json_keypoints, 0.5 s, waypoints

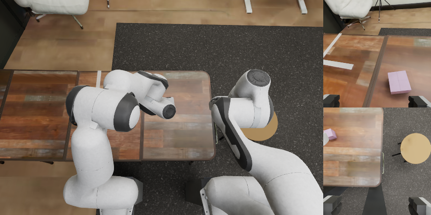R 325 -251 444, 0 -1 -100, 2 -100 1, 78. L 476 95 161, 50 32 -80, 26 -94 -21, 78. Camera 0 50 1314, 36 -1 -93, 1 -100 1
{"right": {"points": [324.8, -250.0, 564.1, 323.8, -202.3, 443.6, 325.5, -300.1, 444.7]}, "left": {"points": [415.7, 56.4, 256.9, 489.0, 48.6, 150.3, 463.6, 140.8, 171.0]}}

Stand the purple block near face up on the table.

{"left": {"points": [390.6, 22.1, 136.7, 496.4, 7.8, 63.2, 463.3, 100.1, 63.0]}}
